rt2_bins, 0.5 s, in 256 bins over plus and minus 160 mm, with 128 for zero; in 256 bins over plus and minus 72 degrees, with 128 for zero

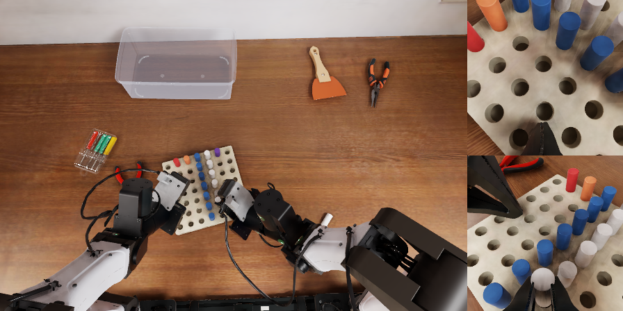R 240 47 56, 45 73 -51, 85 -53 0, 12. L 260 153 29, 54 -36 -76, -55 -84 1, 0. Camera 68 29 794, 37 -2 -93, -3 -100 1

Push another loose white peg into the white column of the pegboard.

0 127 126 116 126 130 128 255 128 128 128 128 128 128 255
